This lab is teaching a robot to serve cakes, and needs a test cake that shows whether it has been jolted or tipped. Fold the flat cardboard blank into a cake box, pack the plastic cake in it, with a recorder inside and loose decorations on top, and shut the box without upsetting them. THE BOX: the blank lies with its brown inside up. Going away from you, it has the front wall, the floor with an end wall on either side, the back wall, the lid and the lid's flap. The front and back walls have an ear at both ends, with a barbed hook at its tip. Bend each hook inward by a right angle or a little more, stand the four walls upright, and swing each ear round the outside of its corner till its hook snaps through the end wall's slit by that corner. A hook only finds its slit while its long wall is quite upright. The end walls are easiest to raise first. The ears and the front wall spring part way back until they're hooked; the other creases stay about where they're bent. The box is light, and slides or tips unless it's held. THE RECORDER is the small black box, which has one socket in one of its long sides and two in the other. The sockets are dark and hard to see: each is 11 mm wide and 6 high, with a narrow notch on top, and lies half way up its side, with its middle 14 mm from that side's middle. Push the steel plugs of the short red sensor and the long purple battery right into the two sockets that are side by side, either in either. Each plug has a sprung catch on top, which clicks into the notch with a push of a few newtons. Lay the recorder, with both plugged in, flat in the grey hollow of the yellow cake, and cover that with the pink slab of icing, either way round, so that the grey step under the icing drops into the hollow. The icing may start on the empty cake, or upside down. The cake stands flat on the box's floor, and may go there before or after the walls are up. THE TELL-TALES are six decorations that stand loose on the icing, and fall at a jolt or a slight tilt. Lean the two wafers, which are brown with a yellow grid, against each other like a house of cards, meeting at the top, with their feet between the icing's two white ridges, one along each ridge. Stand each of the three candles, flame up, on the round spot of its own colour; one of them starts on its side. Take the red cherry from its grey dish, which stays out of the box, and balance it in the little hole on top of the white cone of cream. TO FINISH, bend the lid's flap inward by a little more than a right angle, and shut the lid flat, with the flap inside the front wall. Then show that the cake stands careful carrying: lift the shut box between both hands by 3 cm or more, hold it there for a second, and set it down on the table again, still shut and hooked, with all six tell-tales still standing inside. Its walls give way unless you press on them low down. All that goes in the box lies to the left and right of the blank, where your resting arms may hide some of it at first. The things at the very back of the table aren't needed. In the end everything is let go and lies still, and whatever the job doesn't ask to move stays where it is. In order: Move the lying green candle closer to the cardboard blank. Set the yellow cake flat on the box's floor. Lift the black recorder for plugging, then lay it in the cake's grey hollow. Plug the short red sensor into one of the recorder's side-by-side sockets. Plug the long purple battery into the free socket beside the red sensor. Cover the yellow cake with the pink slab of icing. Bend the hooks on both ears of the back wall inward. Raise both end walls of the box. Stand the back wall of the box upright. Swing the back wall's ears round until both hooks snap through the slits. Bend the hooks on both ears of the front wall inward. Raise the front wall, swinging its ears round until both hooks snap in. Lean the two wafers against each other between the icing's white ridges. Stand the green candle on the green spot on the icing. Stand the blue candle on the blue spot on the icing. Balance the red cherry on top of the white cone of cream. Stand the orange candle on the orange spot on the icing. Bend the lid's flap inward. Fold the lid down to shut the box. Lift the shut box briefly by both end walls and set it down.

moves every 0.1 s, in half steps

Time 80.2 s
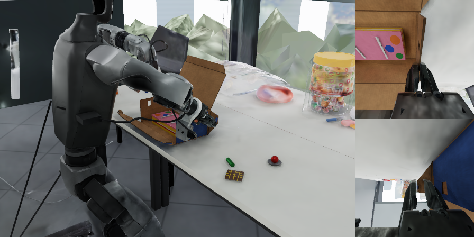C522 R532611506560564548437501577015e502563442 L488608553521597513444501583002e442553572

R504496501498504503500
R504498501493508510500
R503504499483514525500
R501508498476520535500
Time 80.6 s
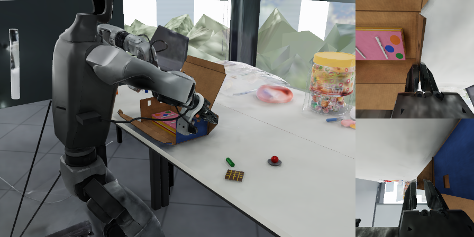C522 R533609508558569543440501580015e504562444 L488608553521597513444501583002e442553572

R501510496474522542500
R497514493472522544500
R497512493478518536500
R496510492485514526500
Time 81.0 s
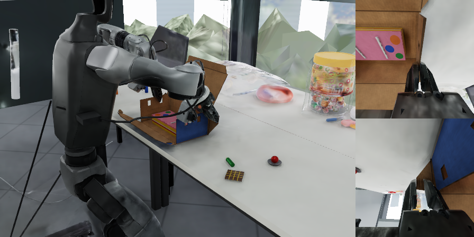C522 R534610508546584527449501586016e508561451 L488608553521597513444501583002e442553572

R496510492492508516484
R497506493494502508484
R496504499
R496504499
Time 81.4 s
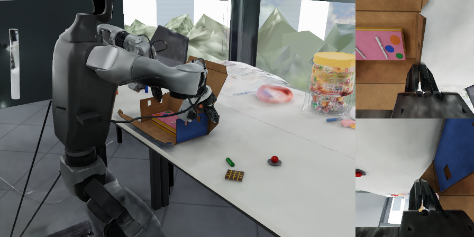C522 R534610507544587523452502588003e509560452 L488608553521597513444501583002e442553572

R497502501
R496502499
R497502501
R497502501
